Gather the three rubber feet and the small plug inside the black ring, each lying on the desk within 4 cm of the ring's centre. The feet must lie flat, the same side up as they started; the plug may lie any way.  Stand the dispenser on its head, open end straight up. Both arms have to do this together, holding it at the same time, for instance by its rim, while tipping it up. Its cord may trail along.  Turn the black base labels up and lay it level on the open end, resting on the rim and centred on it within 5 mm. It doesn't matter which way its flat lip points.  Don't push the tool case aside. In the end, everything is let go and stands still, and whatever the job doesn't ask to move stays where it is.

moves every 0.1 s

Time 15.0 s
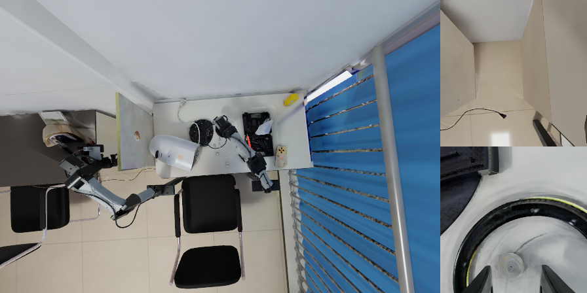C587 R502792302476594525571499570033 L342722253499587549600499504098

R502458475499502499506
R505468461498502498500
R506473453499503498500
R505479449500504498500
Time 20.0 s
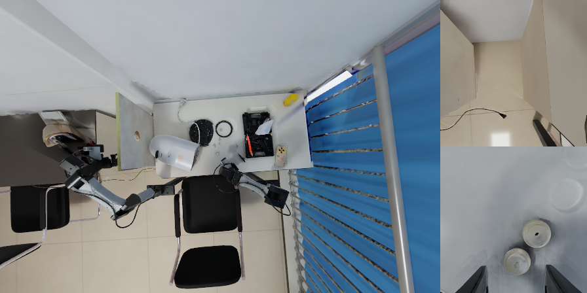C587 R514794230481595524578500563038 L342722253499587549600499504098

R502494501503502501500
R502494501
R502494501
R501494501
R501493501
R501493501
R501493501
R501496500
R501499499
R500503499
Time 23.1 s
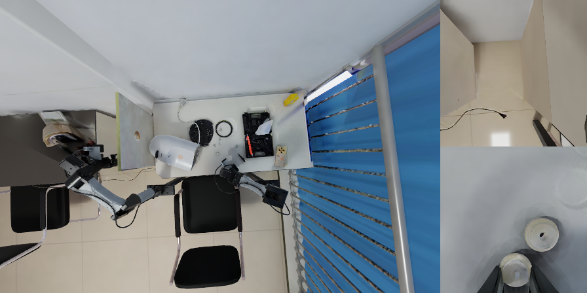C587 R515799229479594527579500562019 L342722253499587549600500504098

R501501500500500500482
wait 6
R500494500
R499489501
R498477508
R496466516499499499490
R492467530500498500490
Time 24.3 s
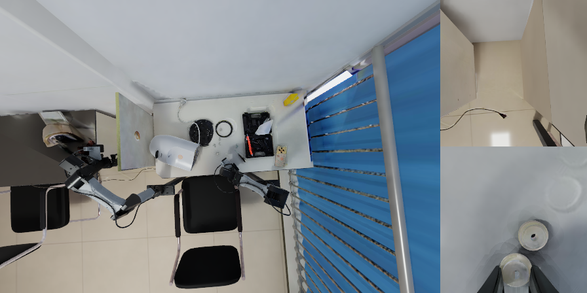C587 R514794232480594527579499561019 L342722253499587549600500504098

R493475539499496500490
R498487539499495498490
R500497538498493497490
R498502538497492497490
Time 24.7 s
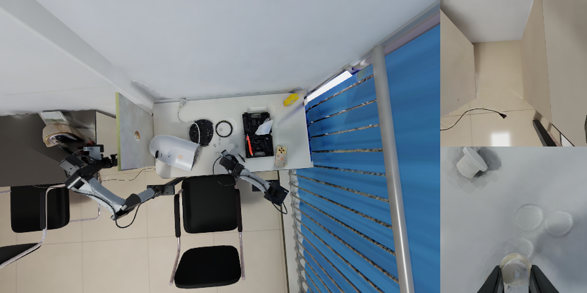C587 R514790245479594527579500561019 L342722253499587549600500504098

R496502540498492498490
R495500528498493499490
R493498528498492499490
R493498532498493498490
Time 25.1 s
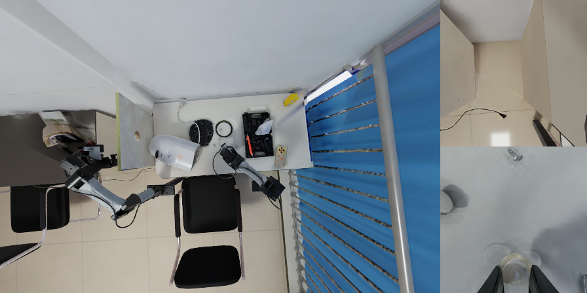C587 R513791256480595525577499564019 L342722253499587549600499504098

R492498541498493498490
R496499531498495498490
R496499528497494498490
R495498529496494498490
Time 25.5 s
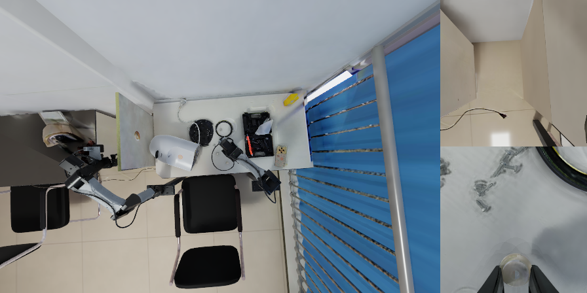C587 R512791268481595525575498566019 L342722253499587549600500504098

R492498538496494498490
R496499529497495498490
R498498527497495498490
R497497527496494498490
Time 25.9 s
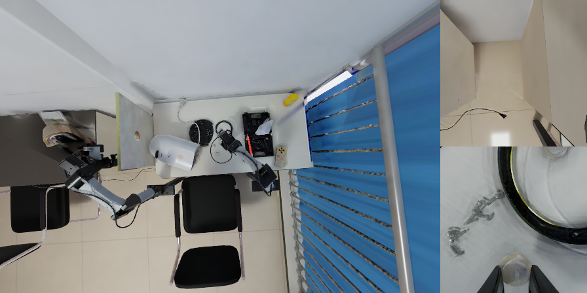C587 R510790280481595524573498568019 L342722253499587549600500504098

R494495537497494499490
R497497528497495500490
R501498526497495500490
R500499526497494500490
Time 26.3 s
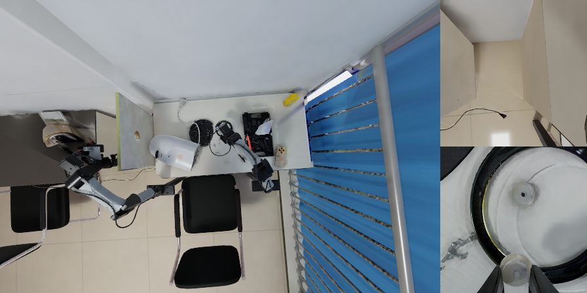C587 R509788291480595524571498570019 L342722253499587549600500504098

R497497535498494501490
R500505535498495501490
R503513527498495501490
R503519518497495500490
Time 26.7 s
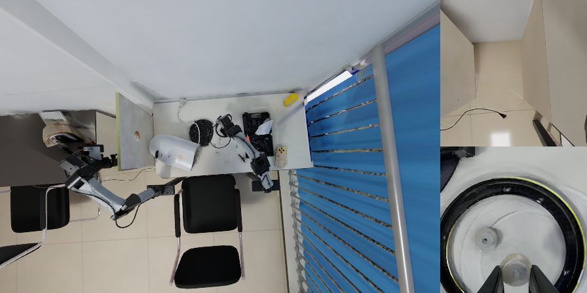C587 R509789303478594525570498572019 L342722253499587549600500504098

R500516509497495500490
R497514506498496501490
R497511504498497501490
R497511505499498502490
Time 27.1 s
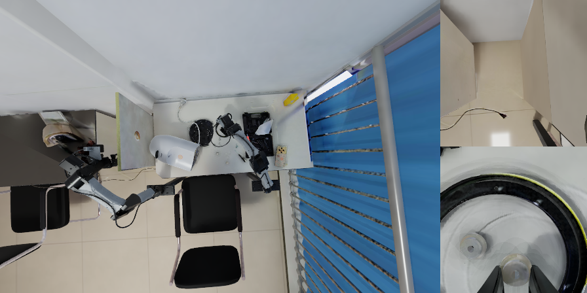C587 R510794305479595522568498573019 L342722253499587549600500504098

R498513506
R497510506
R498511504
R499514502
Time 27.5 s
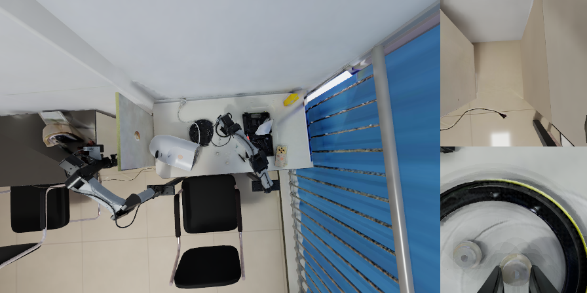C587 R509795306478595524568498573019 L342722253499587549600500504098

R499516501
R500517500498498501490
R500515500
R500512500
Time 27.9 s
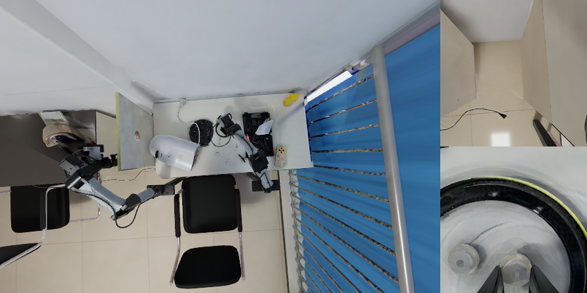C587 R509797306477595524568498573019 L342722253499587549600500504098

R499509500
R499509500
R499509500
R500509500
R500509499497499501514
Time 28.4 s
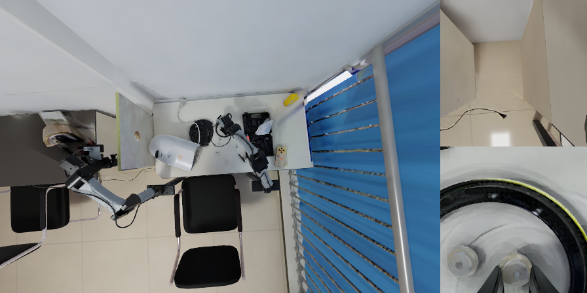C587 R509797306477594524568498574019 L342722253499587549600500504098

R500509499497499501514
R500509499498499500513
R500509500
R500509500
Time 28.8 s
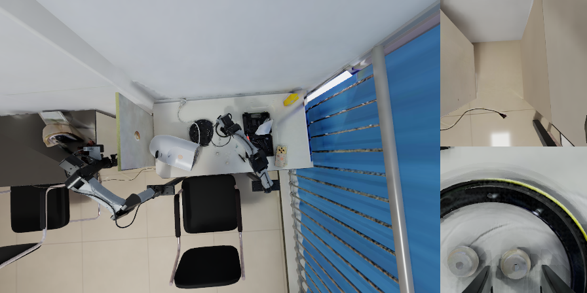C587 R509797306477594524568498574032 L342722253499587549600500504098

R500509499
R500509500
R500508500
R500508500
R500508500
R500508500
R500508500
R500507500
R499503501
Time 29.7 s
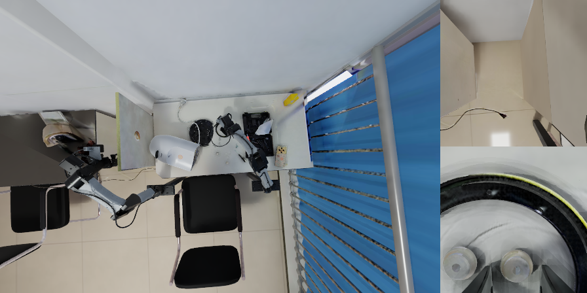C587 R509799306477595523567499574032 L342722253499587549600500504098

R499502501
R499502501
R499502501
R499502501
hold
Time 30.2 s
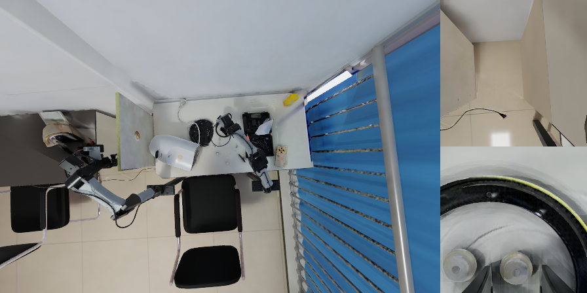C587 R509799306477595523567499574032 L342722253499587549600500504098

hold
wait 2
R501496499
R501489499
R501480499
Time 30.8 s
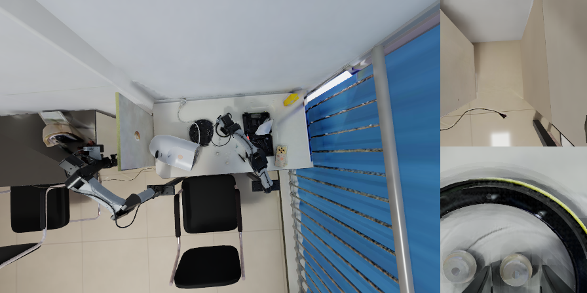C587 R509799306477595522567499574032 L342722253499587549600500504098

R501470499
R500461499
R501457498
R501458487499499500506
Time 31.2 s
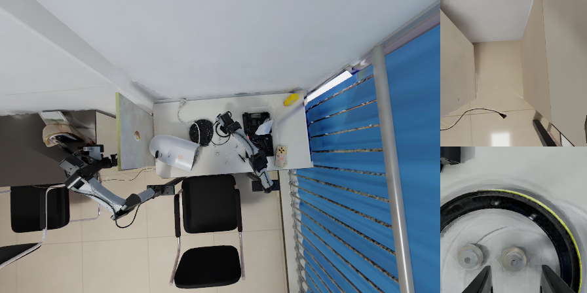C587 R508791307477595522567499574033 L342722253499587549600500504098

R501460475498498499506
R502469461498497499500
R502471453500496500500
R498474450501495500500
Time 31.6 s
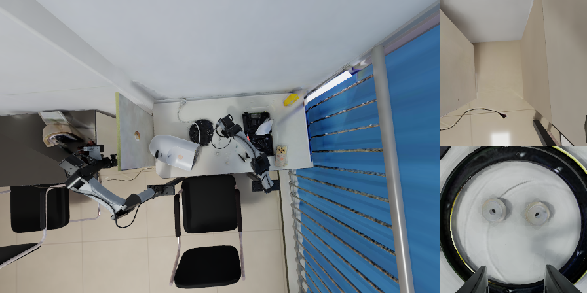C587 R512790296481597514565501576038 L342722253499587549600500504098

R494477455504496502500
R495480460505497503500
R499483460505498503500
R498481475506500504500
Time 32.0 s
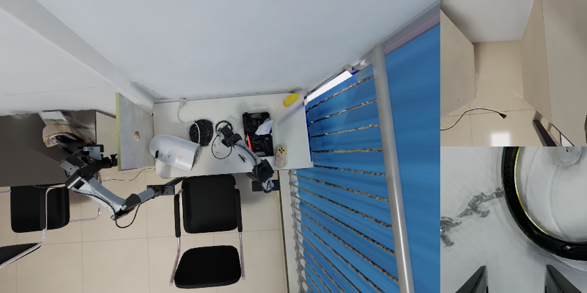C587 R512791280482598511560502580038 L342722253499587549600500504098

R498480475507500505500
R498481472508500505500
R500484462508499505500
R497482473508499505500
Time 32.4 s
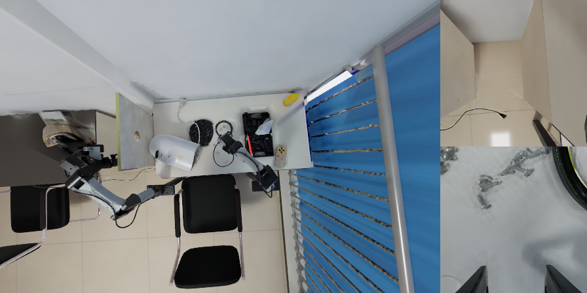C587 R513791268480597511557502582038 L342722253499587549600500504098

R495482474508500505500
R496483474508500506500
R500485464507500505500
R498484472506500505500
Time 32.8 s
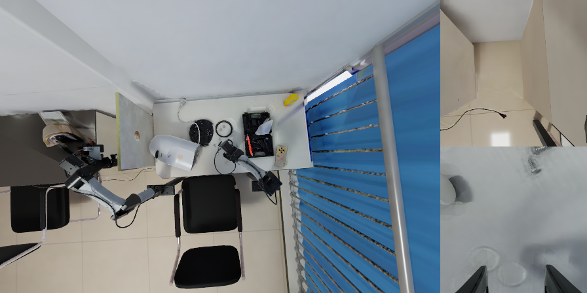C587 R513792257478597512554502584038 L342722253499587549600500504098

R496484473506500505500
R497486472506501505500
R501488466505501504500
R499487472505500504500
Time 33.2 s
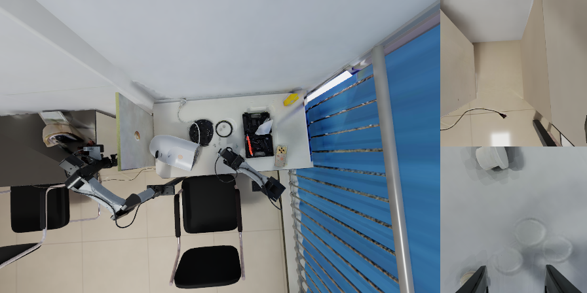C587 R513792246477597512551502586038 L342722253499587549600500504098

R499488480505501505500
R501491486505502505500
R502493485505502504500
R501492487505502504500
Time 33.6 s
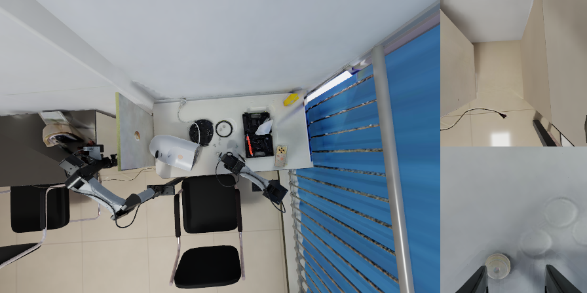C587 R514793240476596512550502587038 L342722253499587549600500504098

R499490490505502504500
R499489494505502504500
R499491497505502504500
R500493497505502504500
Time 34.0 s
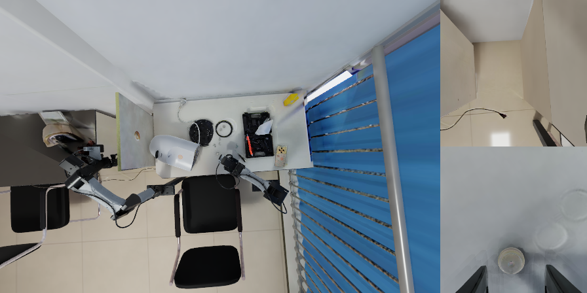C587 R514794237475596513550501587038 L342722253499587549600500504098

R501495497504502504500
R500495496504502504500
R499492499504502504500
R497489500505502504500
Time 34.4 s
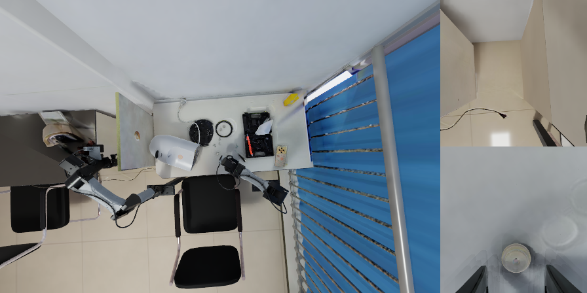C587 R515796236476596513550501587038 L342722253499587549600500504098

R498488501505502504500
R498488501504502504500
R499488501504502504500
R499488501504502504500
R499488501504502504500
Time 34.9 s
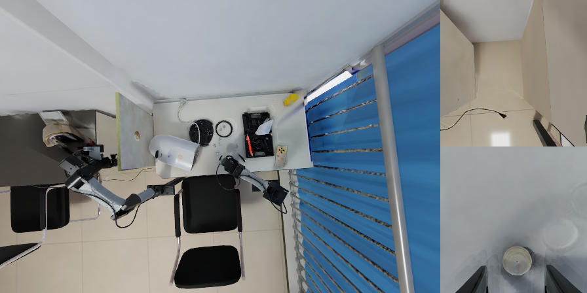C587 R514796236475596513550501587038 L342722253499587549600500504098

R500488501504502503500
R500488501504502503500
R500489501504502503500
R500489501504502503500
R500489501504502503500
R500488501504502503500
R500488501504502503500
R499490501503502503500
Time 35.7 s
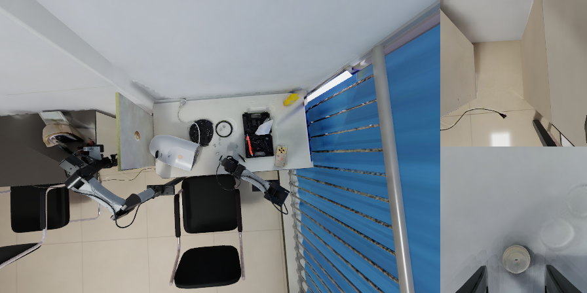C587 R514794236474595515550500587038 L342722253499587549600500504098

R500493500502501502500
R500494500502501502500
R500494500502501502500
R500494500
R500494500502501502500
R500494500502501502500
R500494500
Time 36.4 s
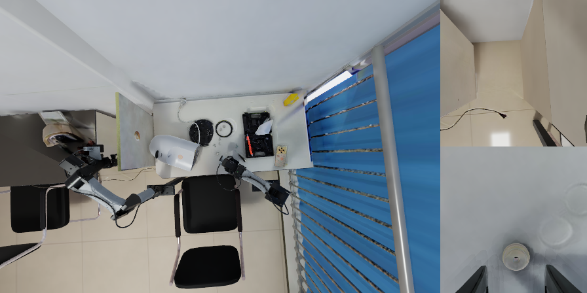C587 R514793236473595516551500586038 L342722253499587549600500504098

R499496501
hold
hold
hold
R500503500
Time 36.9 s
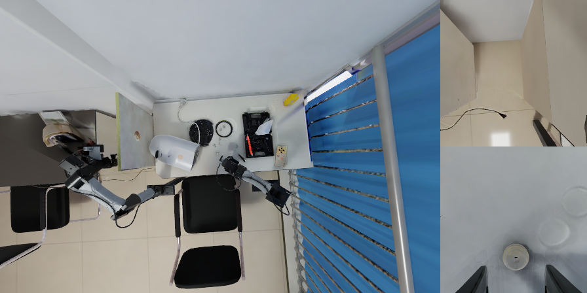C587 R514793236472595516551500586038 L342722253499587549600500504098

R499506500
R499509500
R499510500
R499512500
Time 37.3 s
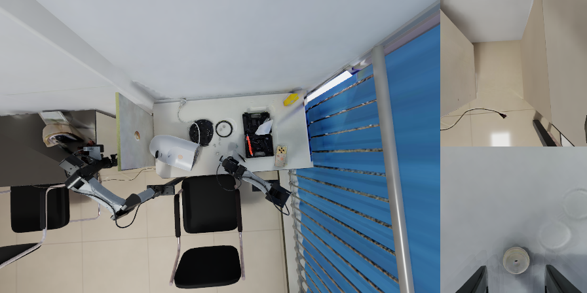C587 R514793236471594517551500586038 L342722253499587549600500504098

R500515500
R501516499
R501514499
R501513500
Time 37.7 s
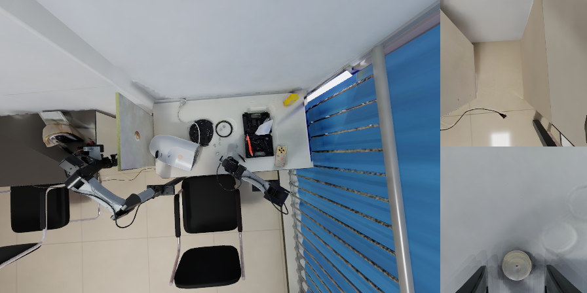C587 R514796236471594517551500586038 L342722253499587549600500504098

R500514500
R501515499
R502514499
R502513499
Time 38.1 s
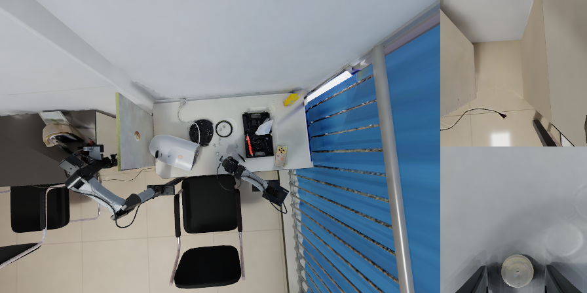C587 R514799236471594517551500586038 L342722253499587549600500504098

R502512499
R503513498
R500500500500500500500
R500500500
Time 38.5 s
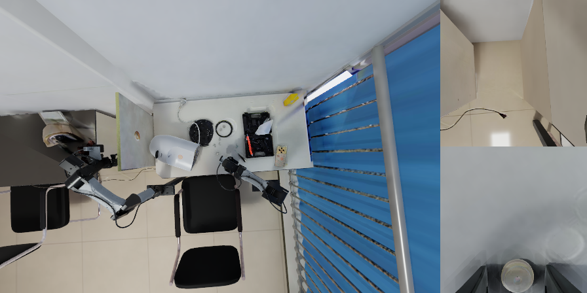C587 R514799236470594518551500586038 L342722253499587549600500504098

hold
hold
R501501500500500500462
R501501500500500500462
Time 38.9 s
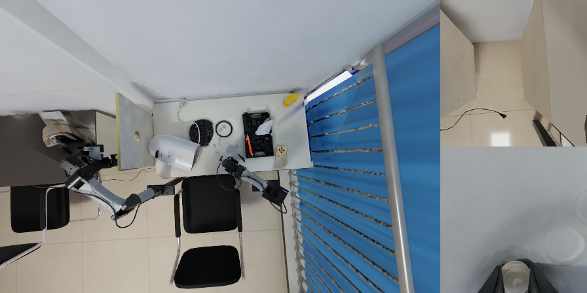C587 R513799236470594518551500586018 L342722253499587549600500504098

R501501500500500499483
R501501500500500499482
R501501500500500500482
hold
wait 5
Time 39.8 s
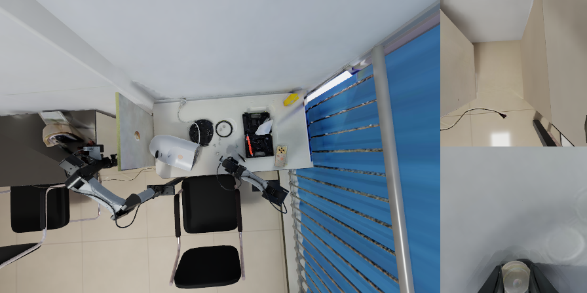C587 R513799236470594518551500586018 L342722253499587549600500504098

R500494500
R500487501
R498475510
R496464520500500499490
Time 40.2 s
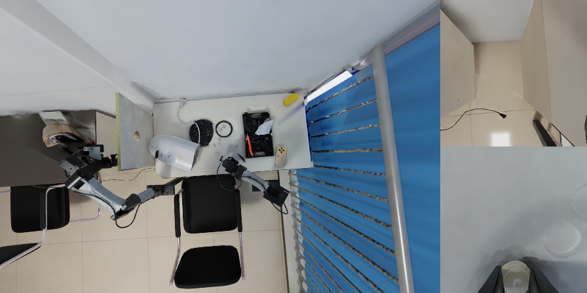C587 R514796237470594518551500586018 L342722253499587549600500504098

R493469533
R496482540
R501497541497498497490
R502506525496496496490
